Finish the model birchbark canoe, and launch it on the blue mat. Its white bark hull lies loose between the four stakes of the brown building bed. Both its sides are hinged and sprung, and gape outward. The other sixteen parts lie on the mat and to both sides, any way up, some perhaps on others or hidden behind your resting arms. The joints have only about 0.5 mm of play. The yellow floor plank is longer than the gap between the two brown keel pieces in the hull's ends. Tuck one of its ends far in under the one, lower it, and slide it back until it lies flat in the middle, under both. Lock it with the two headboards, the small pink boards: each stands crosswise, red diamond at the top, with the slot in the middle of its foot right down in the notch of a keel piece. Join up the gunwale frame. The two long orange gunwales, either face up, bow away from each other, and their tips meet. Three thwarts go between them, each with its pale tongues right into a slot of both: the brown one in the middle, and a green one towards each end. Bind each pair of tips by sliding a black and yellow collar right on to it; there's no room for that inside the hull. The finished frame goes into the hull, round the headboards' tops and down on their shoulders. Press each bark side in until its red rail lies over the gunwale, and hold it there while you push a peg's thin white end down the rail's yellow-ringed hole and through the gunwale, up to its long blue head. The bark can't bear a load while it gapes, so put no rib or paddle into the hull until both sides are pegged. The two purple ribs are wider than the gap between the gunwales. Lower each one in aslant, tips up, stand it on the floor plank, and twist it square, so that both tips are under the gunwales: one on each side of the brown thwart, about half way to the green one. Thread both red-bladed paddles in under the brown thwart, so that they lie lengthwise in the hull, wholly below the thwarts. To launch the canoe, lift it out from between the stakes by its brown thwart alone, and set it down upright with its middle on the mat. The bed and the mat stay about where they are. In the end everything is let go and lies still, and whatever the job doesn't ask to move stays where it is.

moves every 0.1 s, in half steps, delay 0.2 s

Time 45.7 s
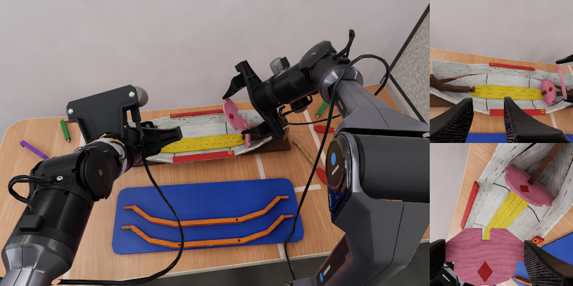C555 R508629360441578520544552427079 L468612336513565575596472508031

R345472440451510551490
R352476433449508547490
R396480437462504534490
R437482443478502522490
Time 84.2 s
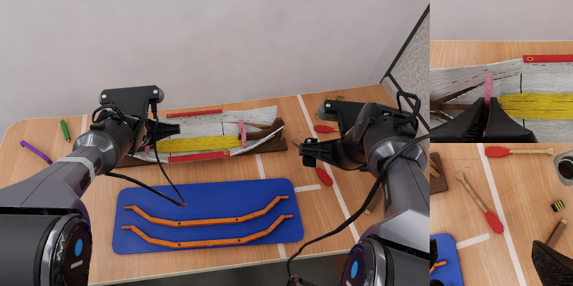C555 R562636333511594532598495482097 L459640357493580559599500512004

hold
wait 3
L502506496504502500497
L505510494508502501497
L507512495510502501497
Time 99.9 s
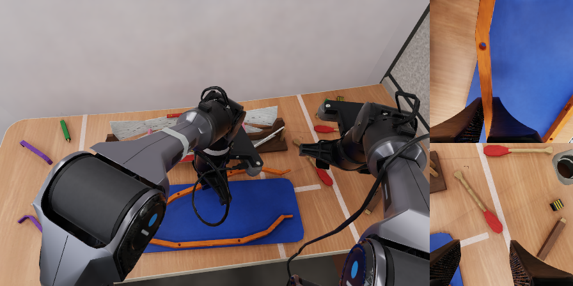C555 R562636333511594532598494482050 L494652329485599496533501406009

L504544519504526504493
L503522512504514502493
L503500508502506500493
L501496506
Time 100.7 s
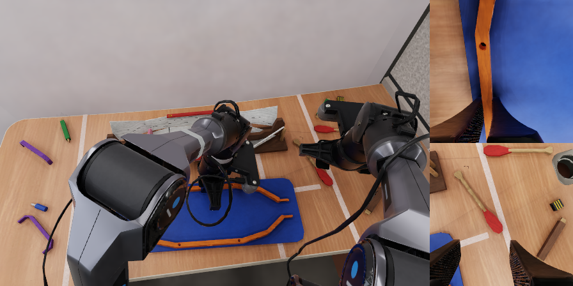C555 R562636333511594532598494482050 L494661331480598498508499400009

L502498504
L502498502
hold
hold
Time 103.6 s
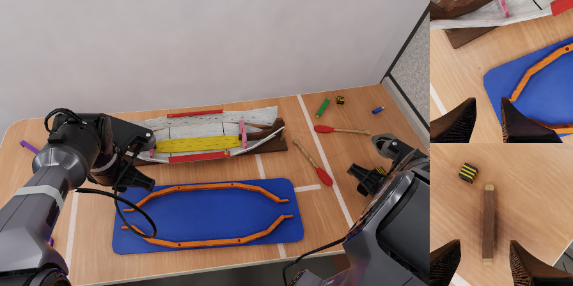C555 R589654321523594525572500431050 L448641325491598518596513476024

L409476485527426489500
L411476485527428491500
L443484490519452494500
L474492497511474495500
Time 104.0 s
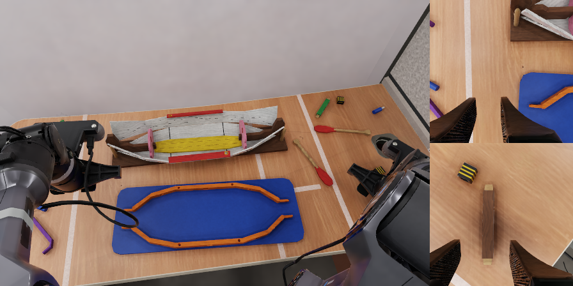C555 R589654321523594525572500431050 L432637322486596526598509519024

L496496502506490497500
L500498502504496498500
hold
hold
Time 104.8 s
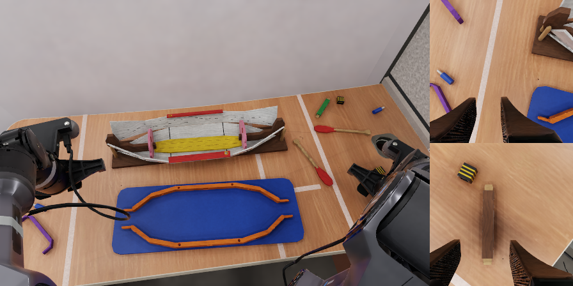C555 R589654321523594525572500431050 L427635321484594530594505535024

hold
hold
R515514516500498498480
R529530531500498498480
R531536533500498498490
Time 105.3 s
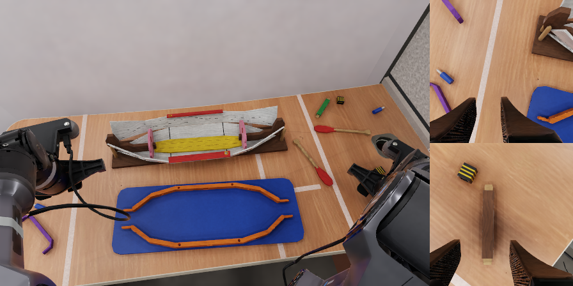C555 R589654321523594525572500431050 L427635321484594530594505535024

R527532531
R516520522
R511512515
R507502511
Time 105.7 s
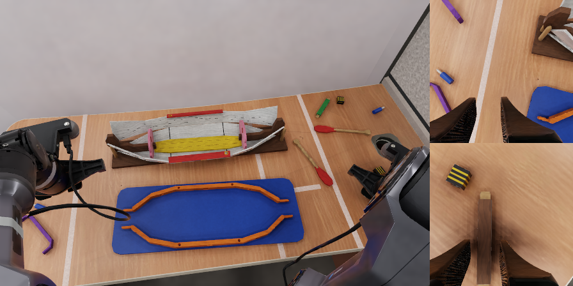C555 R592662324523595523572500431030 L427635321484594530594505535024

R505498509
R503498506
R503498506
R503498506
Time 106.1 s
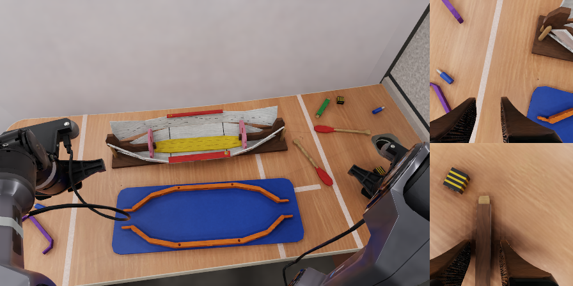C555 R593662325523594524572500430030 L427635321484594530594505535024

R503498506
R504498504502498500470
R502498504502498500470
R500498502500498500485
R500500500500500500487
R500500500500500500487
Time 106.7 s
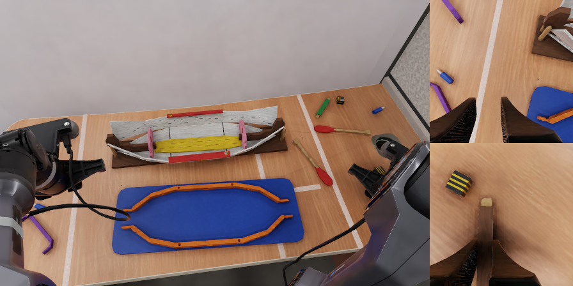C555 R593662326523594525573500431014 L427635321484594530594505535024

R500500500500500500487
R500500500
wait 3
R498486500
R498472498
R486472497498496500490
R476474498500494498490
R430478493500482498490
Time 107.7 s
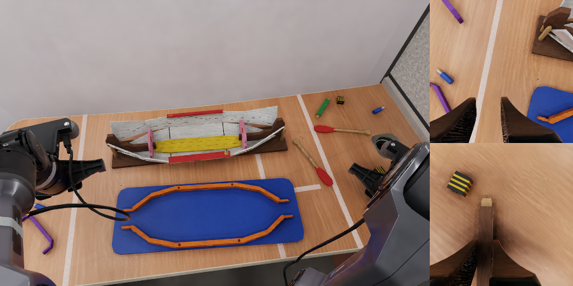C555 R593661326523594525573501431014 L427635321484594530594505535024

R385482486498472500490
R355488481498466502490
R347492479498464502490
R347492479498464500490
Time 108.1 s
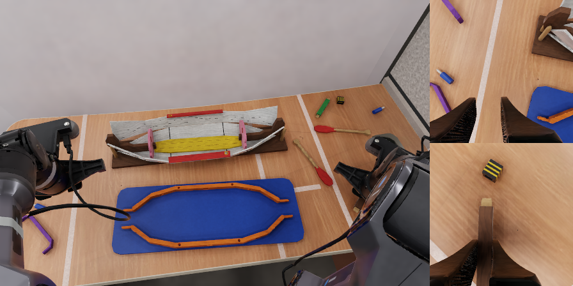C555 R581658326521594528579500439014 L427635321484594530594505535024

R348494477498466500490
R356496475498468500490
R366496476498470500490
R372498477498472500490
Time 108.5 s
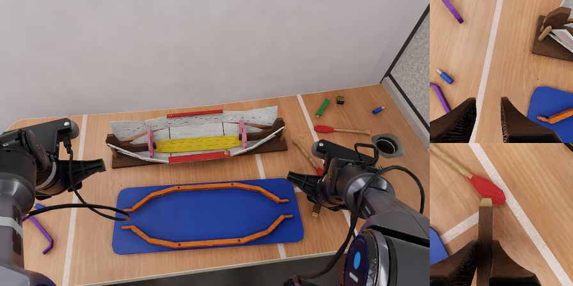C555 R555656324514594531591500458014 L427635321484594530594505535024

R376498477500474500490
R378498476500474500490
R380498476500474498490
R382500478498474498490
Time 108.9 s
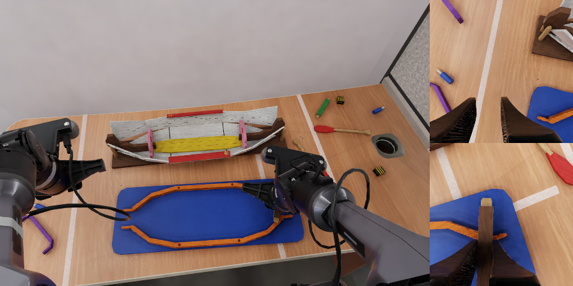C555 R532656321507594533597501476014 L427635321484594530594505535024

R381500484500472498490
R381502486500472498490
R379504486500472498490
R409508489500478498490
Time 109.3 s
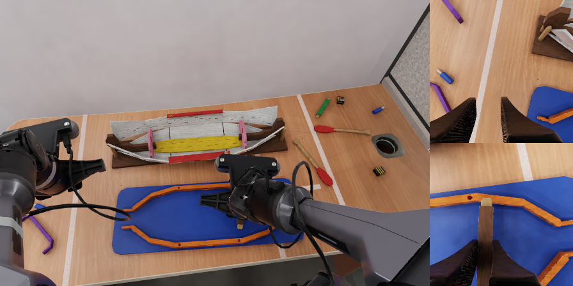C555 R514656318502594534600501490014 L427635321484594530594505535024

R439512492500486498490
R472518495500492496490
R492522499
R498514502
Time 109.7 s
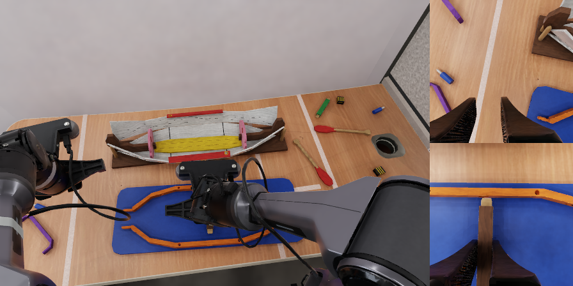C555 R496658316497594533600501505014 L427635321484594530594505535024

R500508502
R502504498
R504504498
R504502496
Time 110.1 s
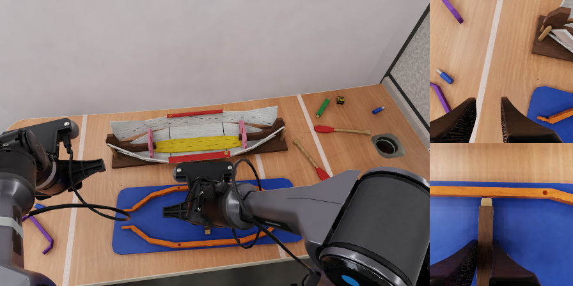C555 R495660317498594534600500506014 L427635321484594530594505535024

R504502496
R504502496
R504502498
hold
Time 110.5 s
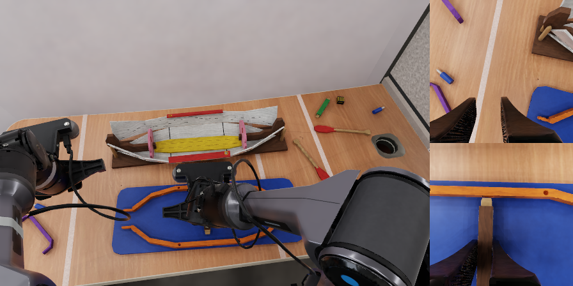C555 R495660317498594534600500506014 L427635321484594530594505535024

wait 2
R500504502500502502490
R500508502498504502490
R501508506
R499506508
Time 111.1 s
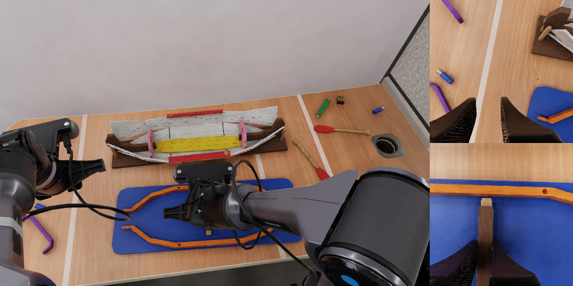C555 R495660317498594534600500506014 L427635321484594530594505535024

R499502512
R499500514
R499500512
R497500510
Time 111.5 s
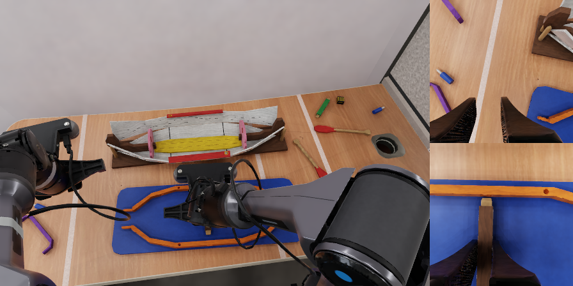C555 R495661317498594533600500505014 L427635321484594530594505535024

R497500506
R497500506
R498500504
R498500504
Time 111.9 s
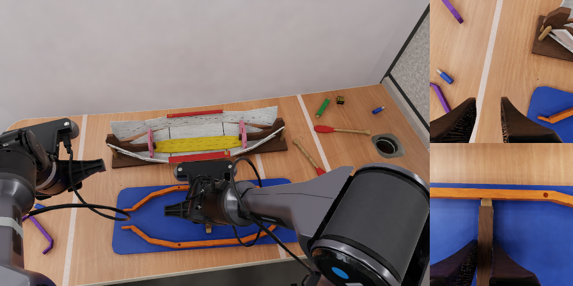C555 R495661318498594533600500506014 L427635321484594530594505535024

R498500504
hold
hold
hold
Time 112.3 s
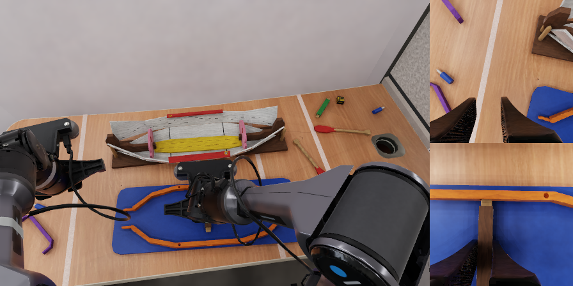C555 R495661319498594533600500505014 L427635321484594530594505535024

hold
R500502500
R500504500
R498504500500500500522
R498504500500500500522
R500504500500500500516
R504504498
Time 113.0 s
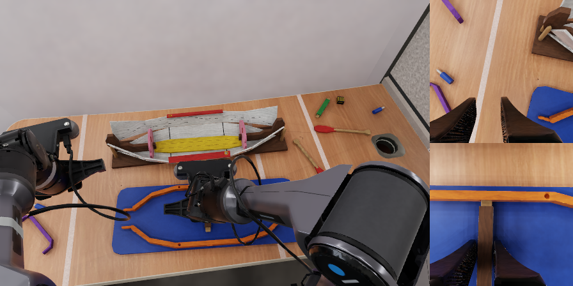C555 R495661319498594533600500505018 L427635321484594530594505535024

R506504499
R506504499
R504504498
R504502498
R504502498
R504504498
R504504498
R504502498
R504502498
R504502498
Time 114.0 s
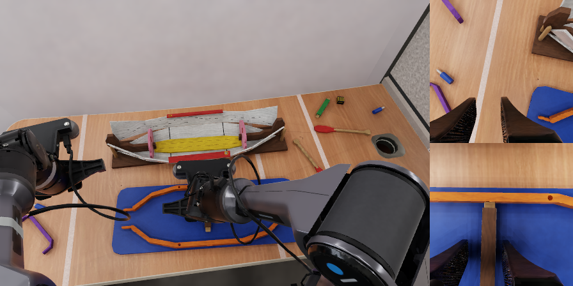C555 R494661319497594533600502505034 L427635321484594530594505535024

R504502498
R504474496 L487508527510496503500
R504446496 L473518554520494504500
R487418509495498508500 L455530590531492507522
R465398525492498519500 L445538611537490510522
R440382538485494533500 L441542623539490512510
R425370547478492540500 L441542627541490512500
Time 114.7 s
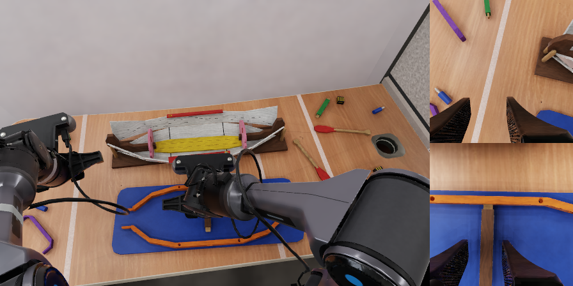C555 R494655320497595531600501505034 L422638330480589540592503539041

R417362548475490546500 L439542627541490514500
R413360548473490548500 L439538631543490516500
R413366546471488547500 L449534611534492518500
R411366543469488547500 L461532589529494513500
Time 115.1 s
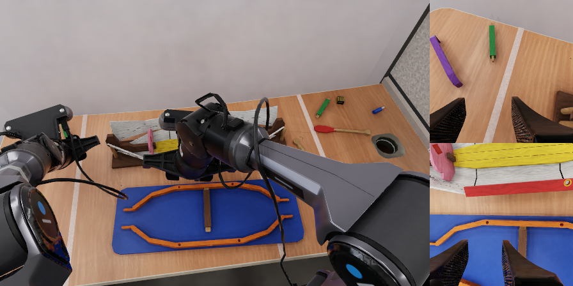C555 R483636329477596519597522505034 L412647349472578556589500545046

R439406524480490534500 L478518554517498508500
R467446505490492519500 L491504531510500505500
R488474495497494508500 L498496518
R493482493499496506500 L501496512
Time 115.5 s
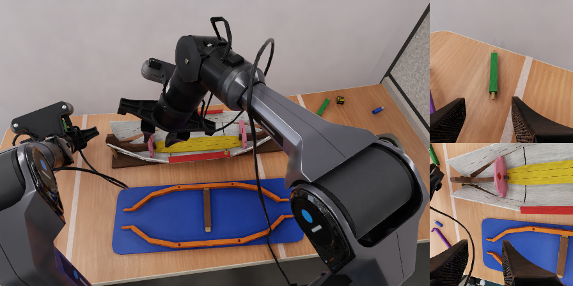C555 R471619337457590504591542503034 L406653361465568564587499549046

R492480495501496506500 L501498510
R492478497503496506500 L501498510
R494480497504498504500 L501498508
R498486498 L501498506
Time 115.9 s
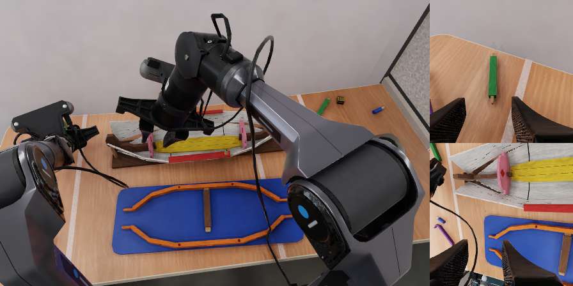C555 R470619336456590502590543503034 L406653362464567565587499549046

R500490498
R500492498
R498494498
hold
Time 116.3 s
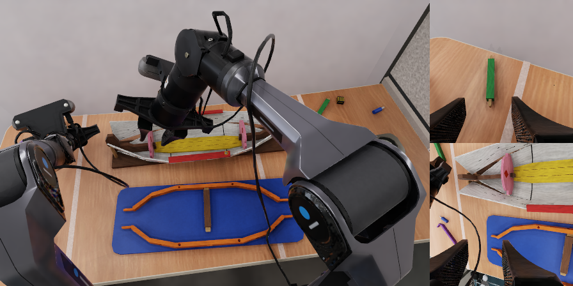C555 R470618336455589502589545504034 L406653363465566566588500548046

hold
hold
hold
L488512515500498500481
L479524532500498500481
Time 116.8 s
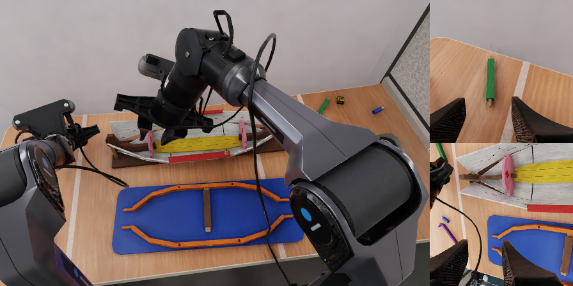C555 R470617336455589503589545504034 L406653363465566566588500547046

L476530534500500500490
L481532526
L486528517
L489524509
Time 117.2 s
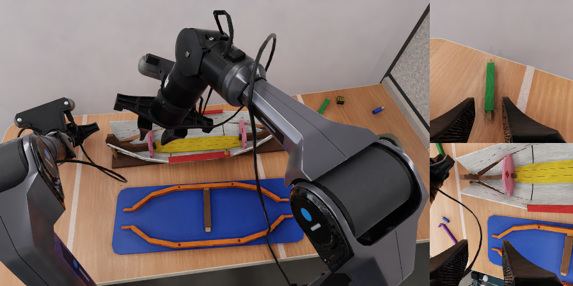C555 R470617336455589503589545504034 L404657368464567566588500548027

L491514505
L494508501
L494502501
L494500499
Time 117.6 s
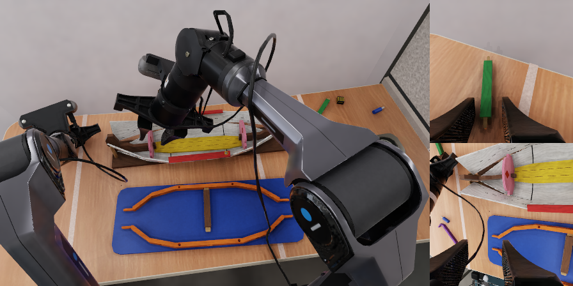C555 R470617336455589503589545504034 L403661370465567566588499548027

L494500497
L494500497
L496500498
L496500498
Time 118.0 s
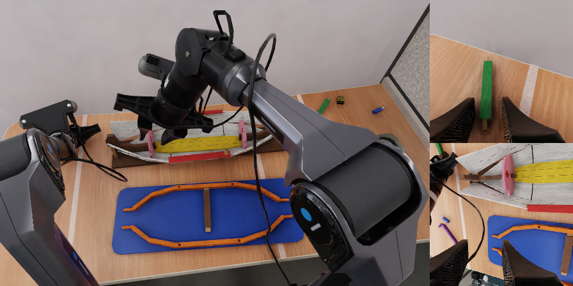C555 R470617336455589503589545504034 L403661370465567566588499548027

L496500498500500500473
L498500498500500500473
L500500500500500500488
L500500500500500500492
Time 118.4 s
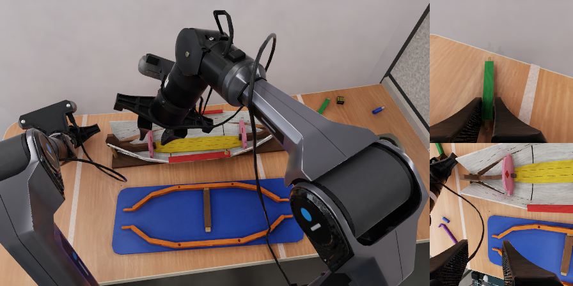C555 R470617336455589503589545504034 L402661370465567566588500548011

L500500500500500500492
L500500500500500500492
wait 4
L500488498
L500474496
L499474490498498500492
L497476486
L504468460497492494492
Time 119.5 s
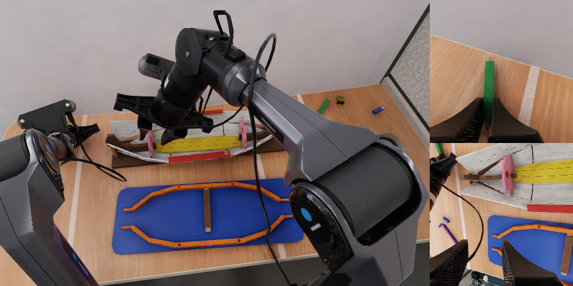C555 R470617336455589503589545504034 L402660370465566566588500548009

L515460433493486485492
L548448406491484471492
L575442393490484459492
L601442392495488447492
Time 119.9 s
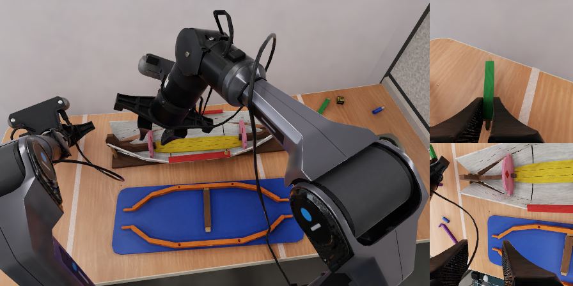C555 R470617336455589503589545504034 L403653364464568564586497551009

L615444393498492441492
L630446403504498438492
L636446409511500435492
L641448418517506433492
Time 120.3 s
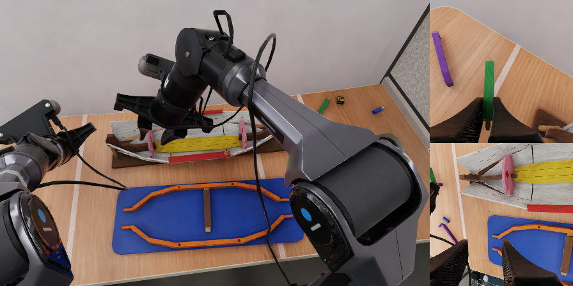C555 R470617336455589503589545504034 L418641347478577560578477558009

L644448424523510432492
L645448436529514435492
L646448446532516437492
L640450464530520441492
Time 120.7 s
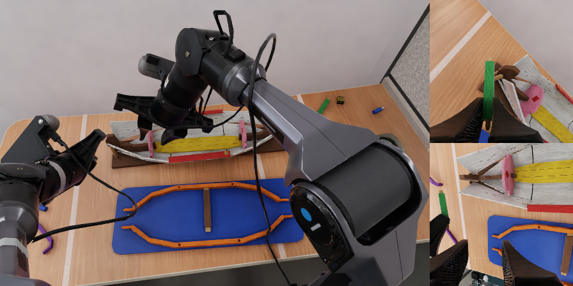C555 R470617336455589503589545504034 L438632333504573568564446554009

L635452475530526443492
L611462495521530454492
L589470511513532467492
L555480512506522481492
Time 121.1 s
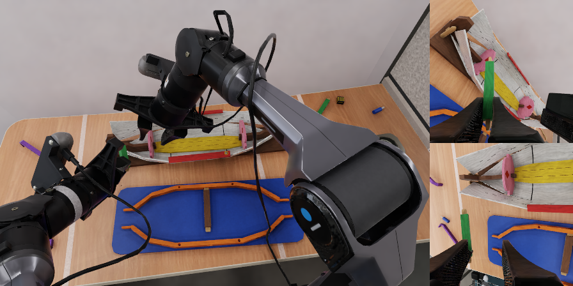C555 R470617336455589503589545504034 L458625328530557577547421540009

L533488507503514488492
L520490504503508492492
L516490502503506494492
L514490501505506494492
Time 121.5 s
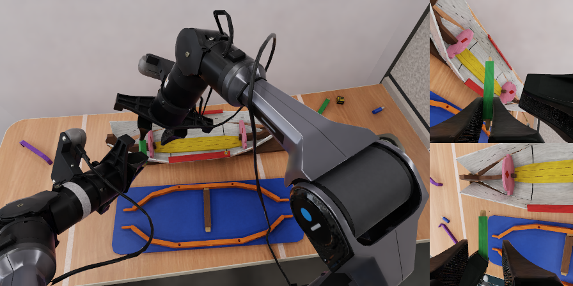C555 R470617336455589503589545504034 L465623329542551575543416534009

L514490501505506494492
L512492499502504496492
L508496499
L504498498
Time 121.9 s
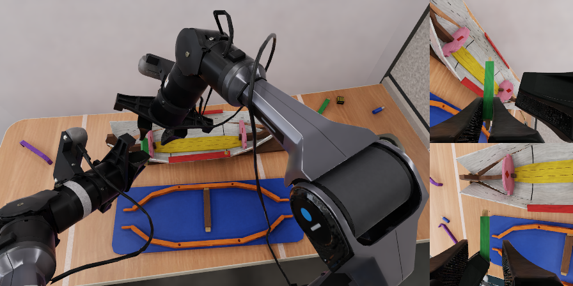C555 R470617336455589503589545504034 L466622329544550575542415532009

hold
hold
hold
hold
R490518501500498500495
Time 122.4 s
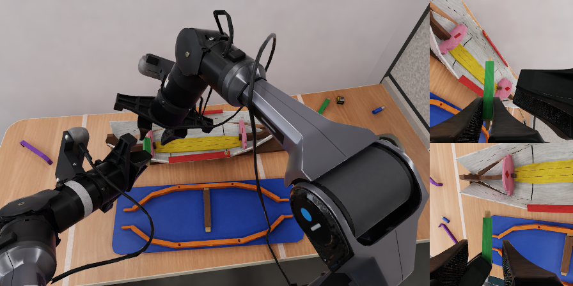C555 R470617336455589503589545504034 L467622329545550574541415532009

R478536500502498500495
R476542502
R476548500
R484540500
